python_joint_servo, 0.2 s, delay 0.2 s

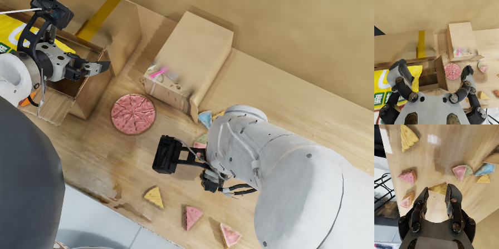R joints 31 -91 -70 -89 -5 -25 8, 393 -73 70, -3 18 -98, 97 26 1, 42. L joints 88 -59 -82 -126 63 17 -56, 465 253 215, 82 -10 -56, -12 -99 0, 120. Camera 154 -152 965, 33 18 -93, 48 -88 0
right.servo_j([0.533, -1.596, -1.217, -1.551, -0.085, -0.437, 0.146])
right.gripper.move(0.042)
left.servo_j([1.530, -1.035, -1.438, -2.202, 1.103, 0.294, -0.970])
left.gripper.move(0.120)

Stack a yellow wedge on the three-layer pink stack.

right.servo_j([0.583, -1.565, -1.212, -1.755, -0.034, -0.282, 0.178])
right.gripper.move(0.035)
